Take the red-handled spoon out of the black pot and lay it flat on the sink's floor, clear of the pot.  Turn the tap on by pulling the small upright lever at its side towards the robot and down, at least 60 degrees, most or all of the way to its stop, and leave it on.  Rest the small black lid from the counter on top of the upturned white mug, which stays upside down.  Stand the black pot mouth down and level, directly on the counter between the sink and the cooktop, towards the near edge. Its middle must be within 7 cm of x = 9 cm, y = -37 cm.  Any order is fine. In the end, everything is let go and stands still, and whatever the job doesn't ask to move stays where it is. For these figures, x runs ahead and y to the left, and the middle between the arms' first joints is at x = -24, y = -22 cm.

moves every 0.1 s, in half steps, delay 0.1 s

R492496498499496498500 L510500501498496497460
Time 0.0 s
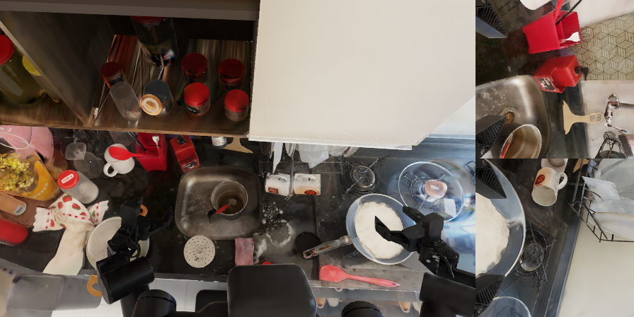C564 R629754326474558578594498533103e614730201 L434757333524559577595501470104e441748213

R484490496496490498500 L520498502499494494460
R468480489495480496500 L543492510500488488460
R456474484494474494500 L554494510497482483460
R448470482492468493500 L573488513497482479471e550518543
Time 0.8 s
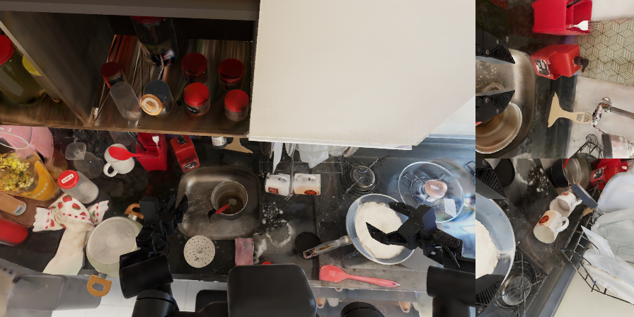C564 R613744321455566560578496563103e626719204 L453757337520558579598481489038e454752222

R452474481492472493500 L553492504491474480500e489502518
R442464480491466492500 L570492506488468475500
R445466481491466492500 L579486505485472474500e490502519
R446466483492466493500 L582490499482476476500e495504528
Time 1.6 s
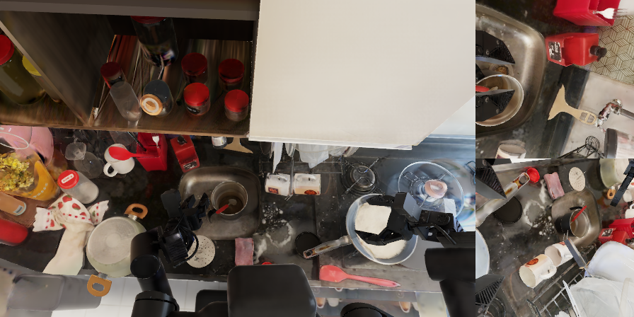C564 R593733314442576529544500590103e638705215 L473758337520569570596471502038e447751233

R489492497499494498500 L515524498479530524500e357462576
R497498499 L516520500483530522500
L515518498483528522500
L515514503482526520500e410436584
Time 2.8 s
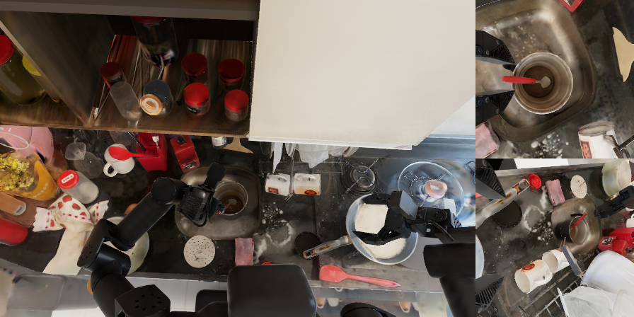C564 R592732313442577527542500591103e639704217 L484770333516596525589497454038e412722278

L509502504493512508500e503458542
L509502504493512508500e502456540
L504500507493512508500
L506502503494510506500
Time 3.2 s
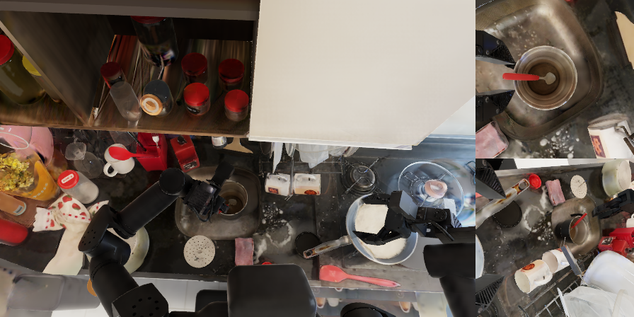C564 R592732313442577527542500591103e639704217 L486771333512598517584499445038e414715286

L510502501494510506500
L505502501498506504500e503470521
L503498505e495474512
L494494506
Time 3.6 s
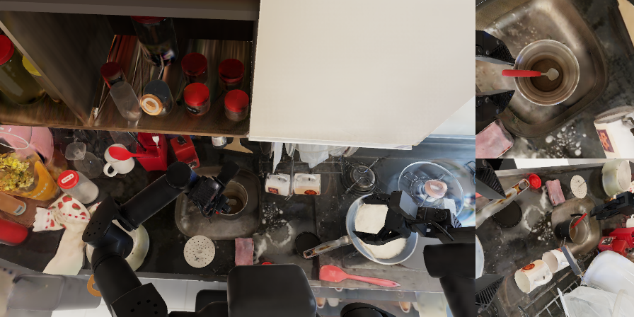C564 R592732313442577527542500591103e639704217 L487772333510598514581500442038e416711289

hold
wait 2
L497510499495500503500
L495520496491500508500
L492536493485500511500
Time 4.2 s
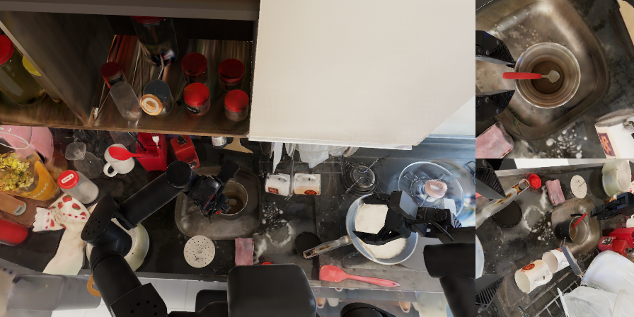C564 R592732313442577527542500591103e639704217 L486773332509599512582500442038e416710291

L492542491484500512500e522472529
L494532494487500510500e513464527
L491522505495500507500
L496522505
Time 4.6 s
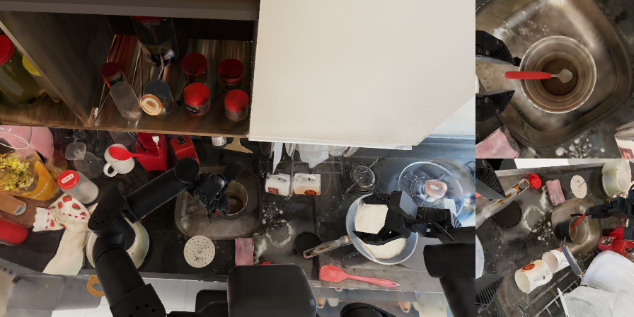C564 R592732313442577527542500591103e639704217 L485780331502600502582500443038e420706295

L499526498497500502500
L501522495e504480511
L502518496e501474513
L494504506500500504500
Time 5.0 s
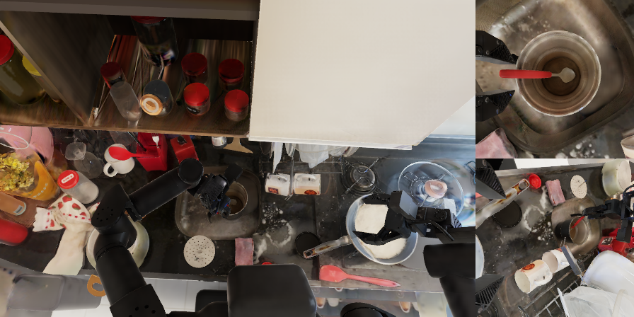C564 R592732313442577527542500591103e639704217 L485785330501600500582499443038e421705296

L498506504
L499510503
L500512500
L502514499
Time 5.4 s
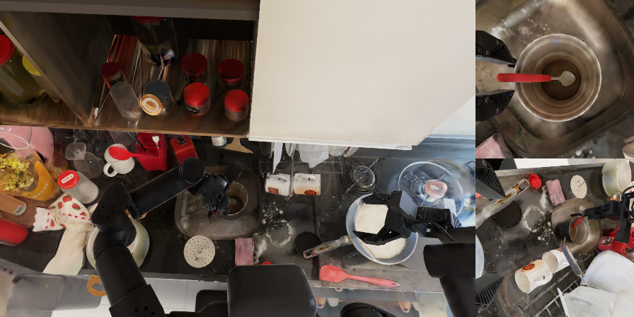C564 R592732313442577527542500591103e639704217 L484786331499600500582500443038e421704297

L503510498e499492503
L503504498e498488504
hold
hold
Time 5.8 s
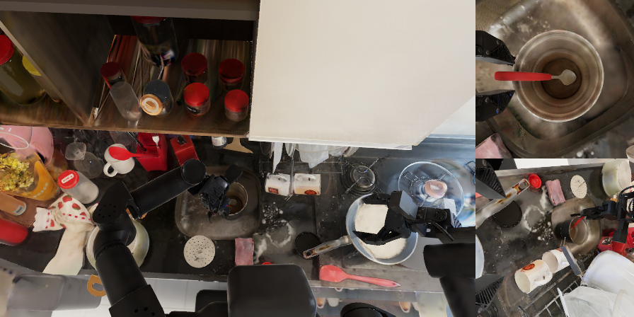C564 R592732313442577527542500591103e639704217 L484788330500600499582500443038e421703297

hold
hold
L500500500502500499462
L500500500500500500462
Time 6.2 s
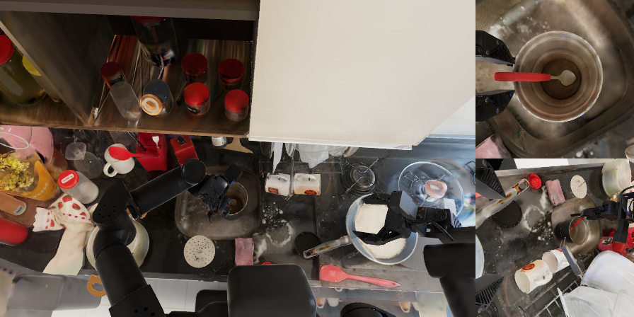C564 R592732313442577527542500591103e639704217 L484788331500600500582500443033e421703297

L499500498500500500472
L500502500500502500487
L500500500500502500487
L500500500500500500487
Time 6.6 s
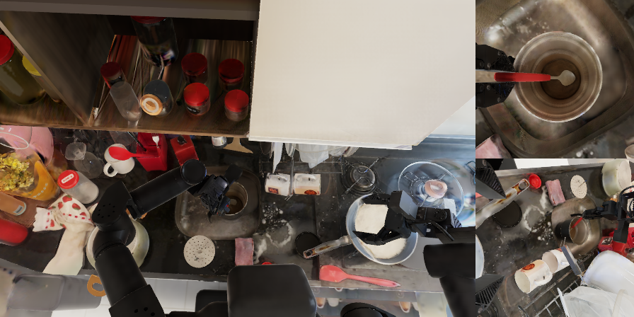C564 R592732313442577527542500591103e639704217 L484788331500600500582500442013e421703297

L498488497502500499490
L497476495503500498490
L493450492508500493490
L491428492513500490490
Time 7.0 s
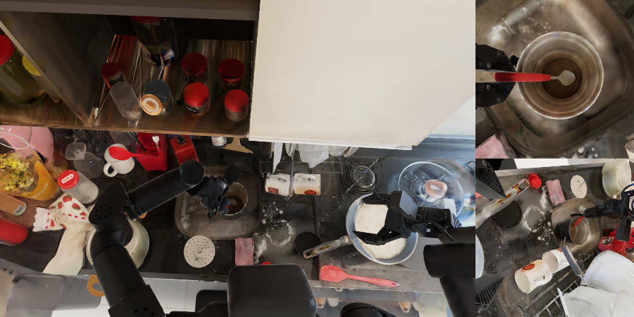C564 R592732313442577527542500591103e639704217 L484785329501600501582500442014e418702296

L486410492520500486490
L485400490523500484490
L479402491526496485490
L476410495526494485490
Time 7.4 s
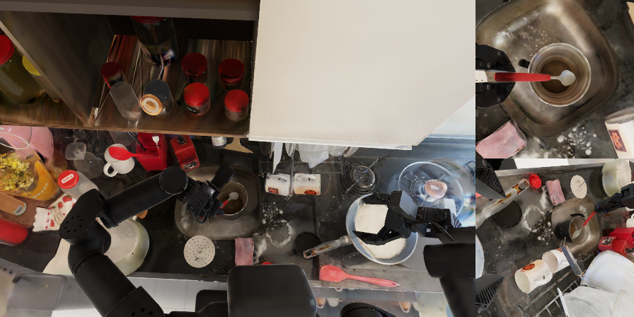C564 R592732313442577527542500591103e639704217 L482767327511598514582499443014e406696288

L465442504519484489490
L455470514510474494490
L449498520503468498490
L447510528503466501490
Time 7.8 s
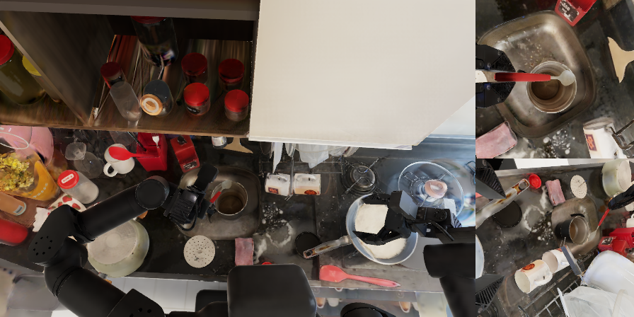C564 R592732313442577527542500591103e639704217 L476756329515595527589499455014e395691277

L447516528501464502490
L448516526500464500490
L458530520500472500490
L465540516498480501490
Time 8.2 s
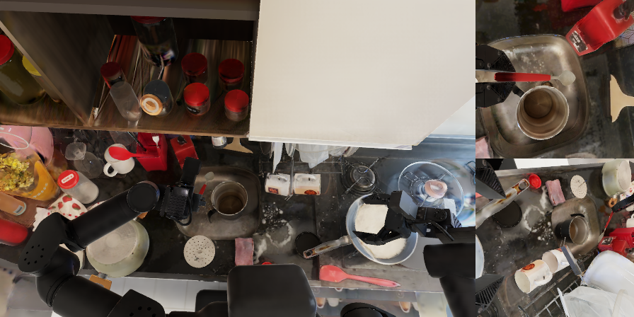C564 R592732313442577527542500591103e639704217 L466759334507595531598500478014e392691272

L483556503497490499490
L492566502
L497572495
L500572496
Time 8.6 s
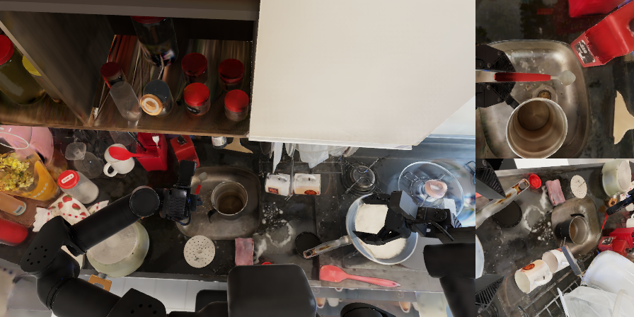C564 R592732313442577527542500591103e639704217 L462770336505595532599500485014e392694270

L501572495
L501574495
L501574495
L500572493
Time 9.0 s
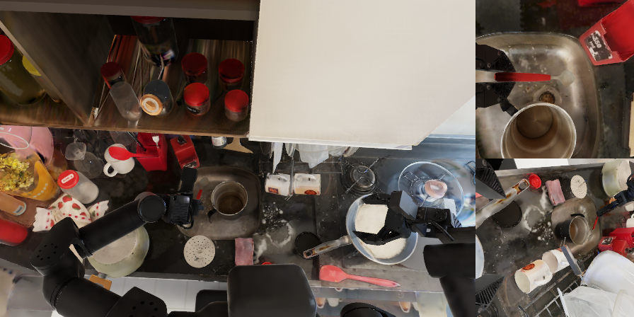C564 R592732313442577527542500591103e639704217 L462786337505595532599500485014e394700271

L500570488
L501568486
L500564479
L499560475
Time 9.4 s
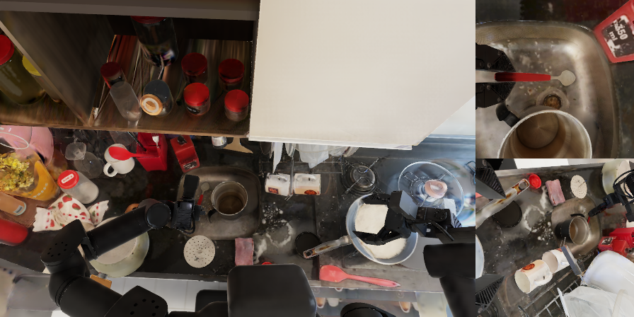C564 R592732313442577527542500591103e639704217 L462798335505595532599500485014e395704270

L498560473
L497562471
L498558476
L498550480
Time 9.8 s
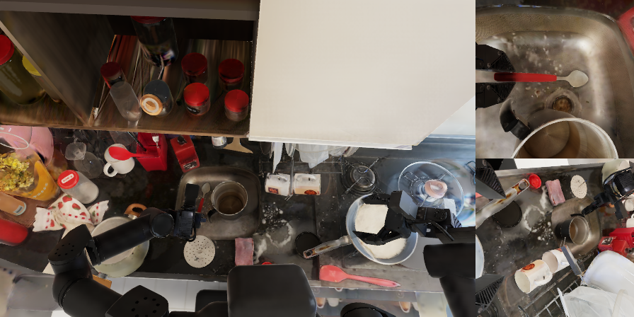C564 R592732313442577527542500591103e639704217 L461810331505595532599500485014e396708269

L498538485
L499532487e507522492
L501528490e507520492
L500526488
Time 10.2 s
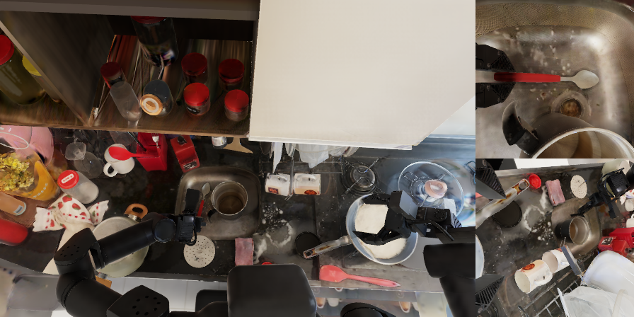C564 R592732313442577527542500591103e639704217 L461816329505595532599500485014e398711268

L501520490
L500516493
L500512496
L500512496
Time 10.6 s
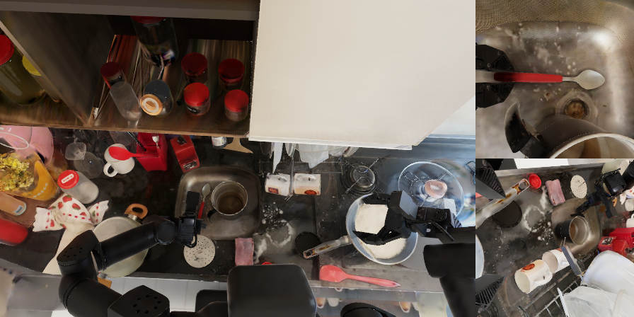C564 R592732313442577527542500591103e639704217 L461819328505595531599500485014e398713267

L500514496
L500516496
L500512496
L500506496
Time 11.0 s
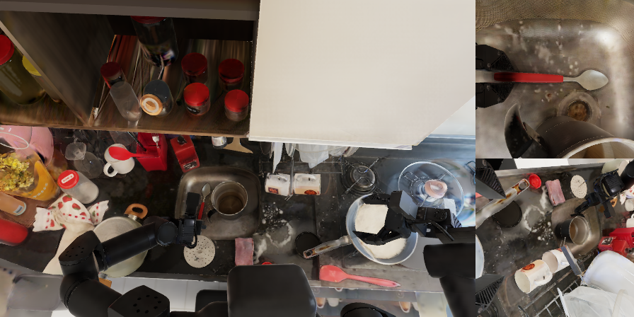C564 R592732313442577527542500591103e639704217 L461821328505595531599500485014e399714267

L501504497
L501504497
L501502497
L501502497
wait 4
L499500498500500500515
L499500498500500500515
L500500500500500500513
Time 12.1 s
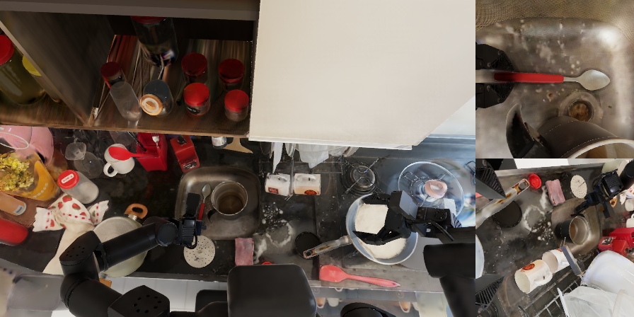C564 R592732313442577527542500591103e639704217 L461822327505595531599500485022e399714267

L499498503500500500505
hold
L500498504
hold
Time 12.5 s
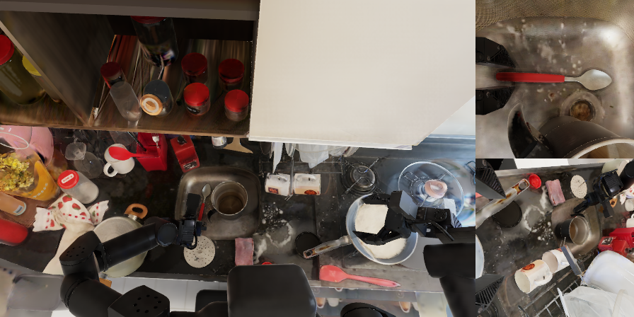C564 R592732313442577527542500591103e639704217 L461822327505595531599500485027e399714267

hold
L501484497
L499468494
L496436489
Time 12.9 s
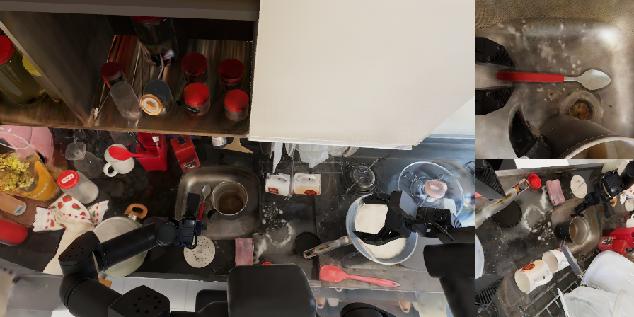C564 R592732313442577527542500591103e639704217 L461819326505595530599499485027e397712267

L494412485
L502400487503504501500
L510398485504508500500
L532408484506520499500
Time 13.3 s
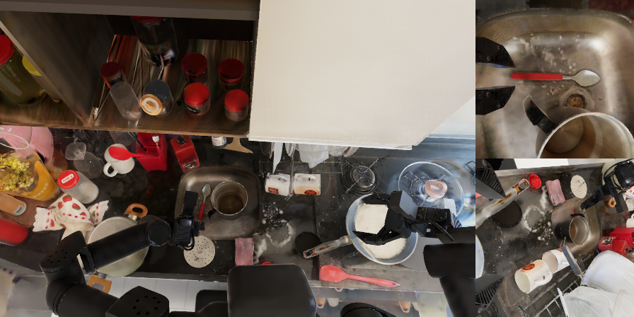C564 R592732313442577527542500591103e639704217 L462804323506595530599500483027e393706265

L544420484506528499500
L558426485508532498500
L565428488510536497500e505500513
L570430485507538496500e511506519
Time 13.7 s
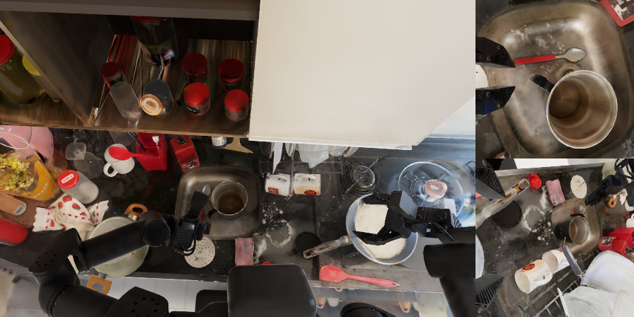C564 R592732313442577527542500591103e639704217 L473786318514594532591500460027e392701266

L572432481507536496500
L572438484507534496500
L572442488507534496500
L573458495507528496500
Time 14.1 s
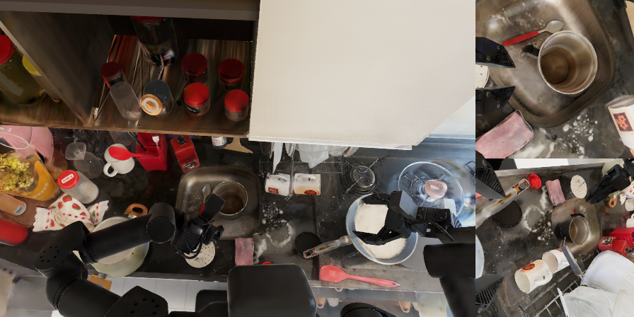C564 R592732313442577527542500591103e639704217 L487774314525592530578499438027e396702272

L574472496507522496500
L573486495504520495500
L573494495502518496500
L574498496502516496500
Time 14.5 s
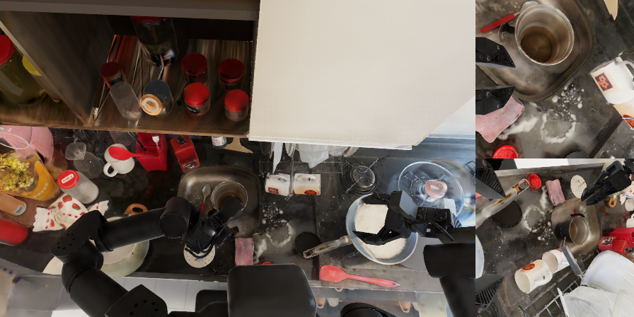C564 R592732313442577527542500591103e639704217 L499770313531591529570499428027e402706279

L573498495502516496500e556534537
L571498496502516496500e557532534
L576498495502516496500
L575498494502516496500
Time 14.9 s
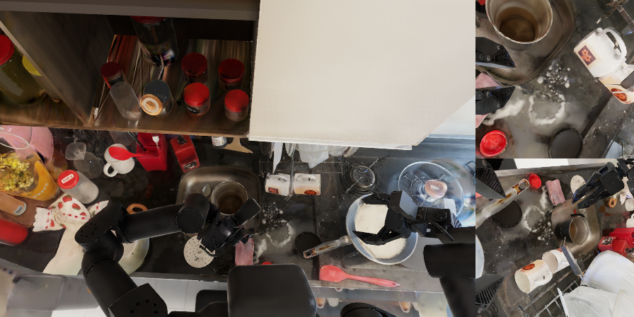C564 R592732313442577527542500591103e639704217 L516770312537589527560499420027e414711288

L573498495502516496500
L573498495502518496500
L573498495502518496500
L573498495502516496500
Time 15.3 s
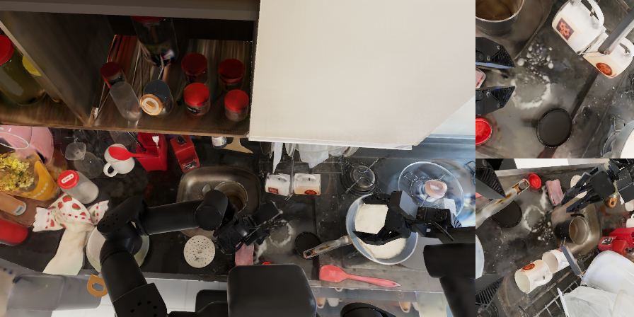C564 R592732313442577527542500591103e639704217 L528770312542588524551499414027e424714293

L573498495502516496500
L572498493502516496500
L571498496503516498500
L570498494503516498500e565510513
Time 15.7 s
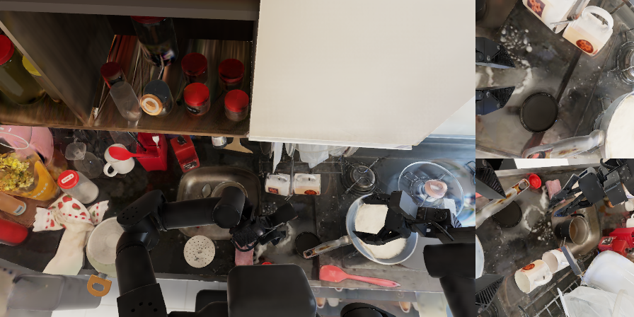C564 R592732313442577527542500591103e639704217 L545770311547586520540499408027e437715298

L573498495502516496500e563508510
L566510494500512496500
L550520499501508497500
L531520498
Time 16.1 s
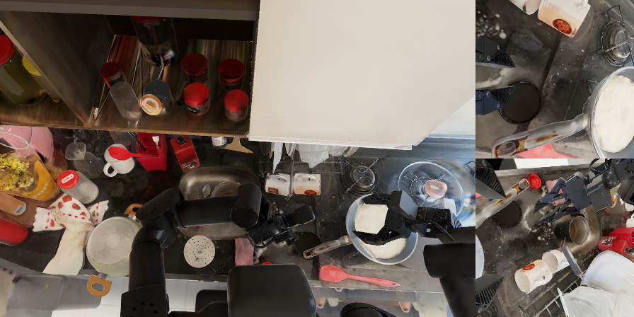C564 R592732313442577527542500591103e639704217 L556771311550585517533500405027e447716300

L521522500
L517524502
L514524501
L513518499
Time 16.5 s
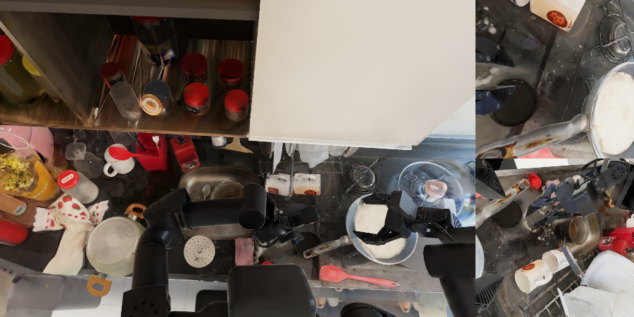C564 R592732313442577527542500591103e639704217 L561775311550585517531500405027e451717300

L511516498
L508512498
L506510499e503492505
L507510500e504490507
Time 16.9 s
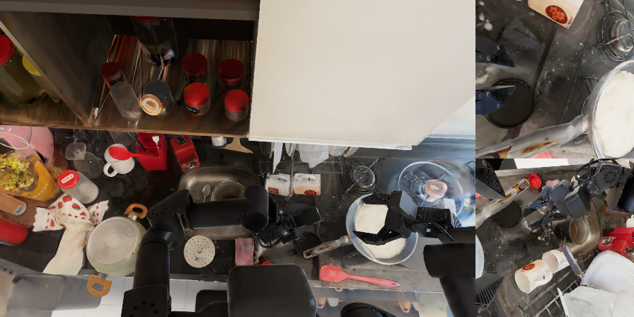C564 R592732313442577527542500591103e639704217 L562778311551585516531500405027e452718300

L505510504
L506510503
L505508501
L502504499
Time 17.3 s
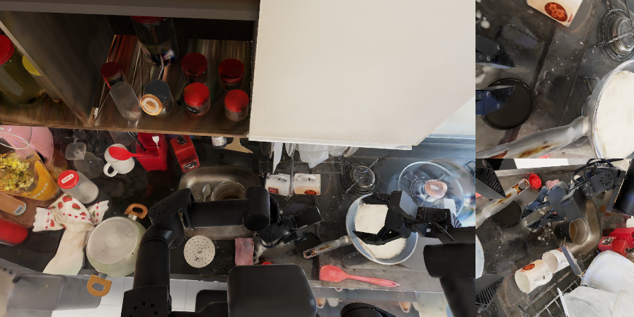C564 R592732313442577527542500591103e639704217 L564779312550585517531500405027e453717300

hold
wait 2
L506510499500502500500
L512518500
L518530499
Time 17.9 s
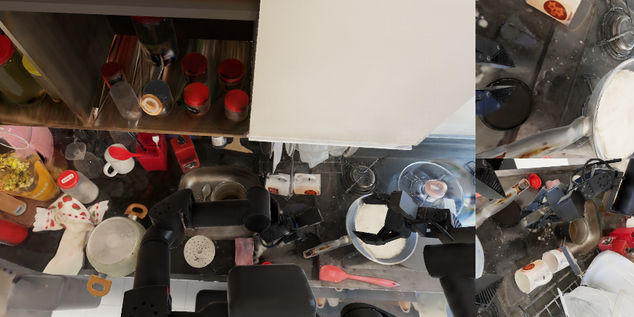C564 R592732313442577527542500591103e639704217 L565781312551585516531500405027e454717300

L524540498
L519542496498502501500
L511538496
L504526500
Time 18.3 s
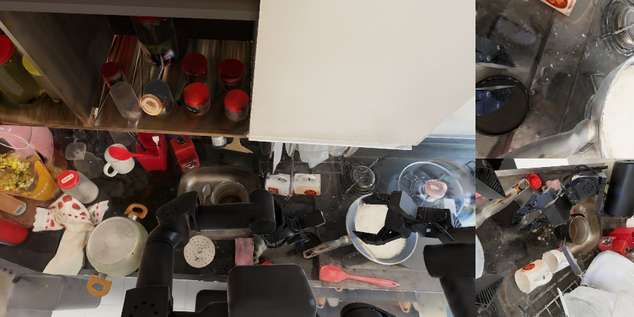C564 R592732313442577527542500591103e639704217 L568788312551585516530500405027e457719299

L501516497
L500506500500500500473
L499504498500500500473
L499504498500500500482
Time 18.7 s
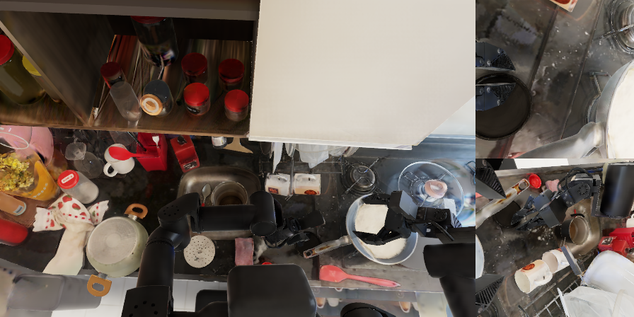C564 R592732313442577527542500591103e639704217 L568790312551585516530500405011e458720299

hold
hold
hold
L493488500
L487472501
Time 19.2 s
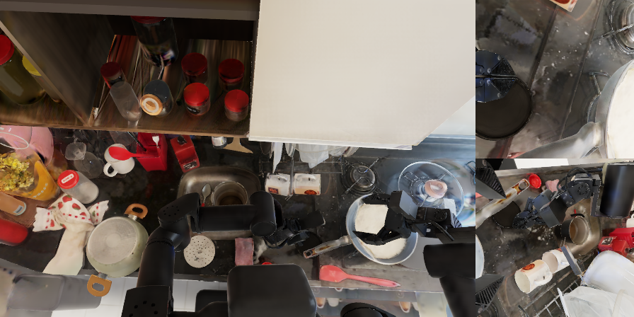C564 R592732313442577527542500591103e639704217 L568790312551585515530500405002e457719299

L479444508
L475424512
L479434515
L486448512
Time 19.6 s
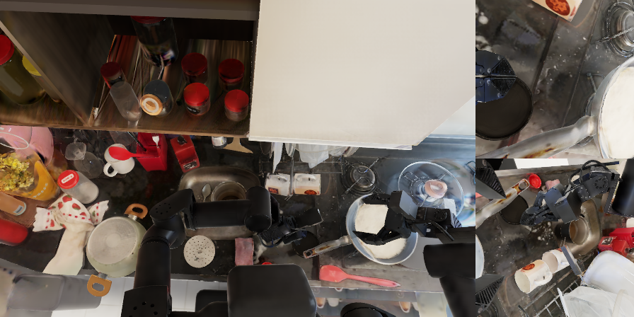C564 R592732313442577527542500591103e639704217 L563779312550585515530499405002e453716300

L493472508
L500486507
L500494504
L502494503
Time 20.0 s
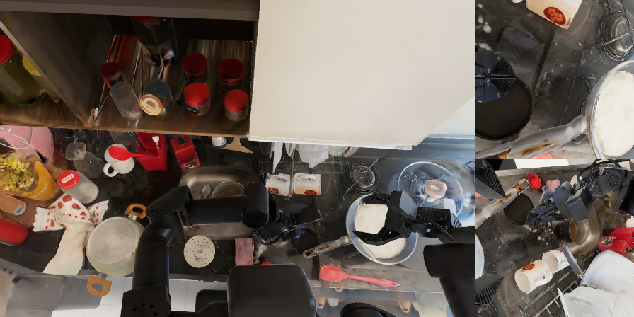C564 R592732313442577527542500591103e639704217 L562776313550585515530499405002e452715301

L502494503
L501496502
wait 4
L487496505
L473494509
L450492517
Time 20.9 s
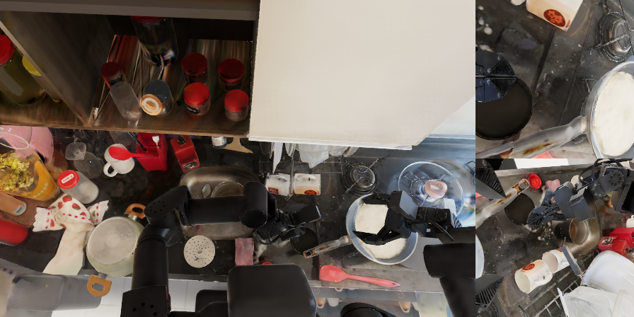C564 R592732313442577527542500591103e639704217 L561775313551585516530500405002e450714301

L435490519
L440490521
L442490520
L436488521
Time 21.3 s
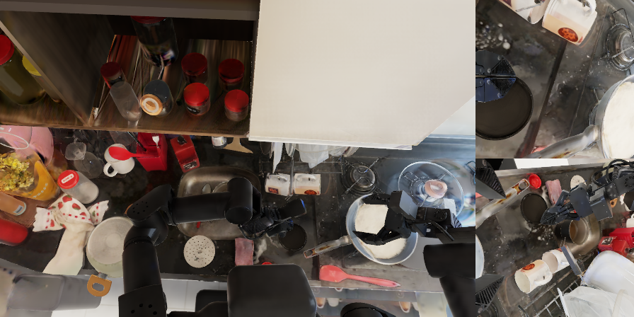C564 R592732313442577527542500591103e639704217 L549773316551585515530499404002e440712301

L431488524
L431488524503496501498e441494479
L429486521501492502498e442496476
L433488516499492498498
